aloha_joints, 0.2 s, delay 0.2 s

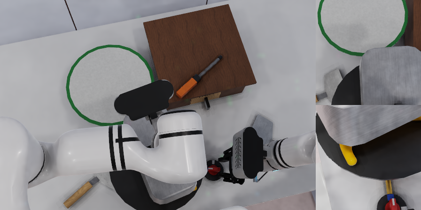R joints 16 70 -139 -107 -112 -42 150, 233 -170 72, 14 42 -90, 95 -31 0, 32. L joints -95 -102 136 85 106 93 -285, 287 -23 214, 21 3 -98, 14 -99 0, 12. Camera 109 27 1024, 32 -8 -94, -25 -97 0
[-1.663, -1.772, 2.370, 1.483, 1.855, 1.620, -4.978, 0.19, 0.281, 1.230, -2.427, -1.874, -1.952, -0.731, 2.611, 0.51]

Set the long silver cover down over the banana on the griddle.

[-1.691, -1.805, 2.370, 1.450, 1.864, 1.611, -4.986, 0.00, 0.281, 1.230, -2.427, -1.874, -1.952, -0.731, 2.611, 0.52]
